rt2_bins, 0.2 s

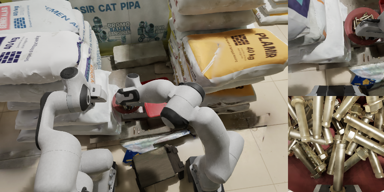R 415 137 167, -29 16 -95, -8 -99 -14, 15. L 302 322 473, 5 0 -100, -3 -100 0, 17. Camera -152 43 1302, 50 -1 -87, -5 -100 -2

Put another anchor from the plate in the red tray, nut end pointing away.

0 128 128 128 128 128 128 226 128 128 128 128 128 128 196
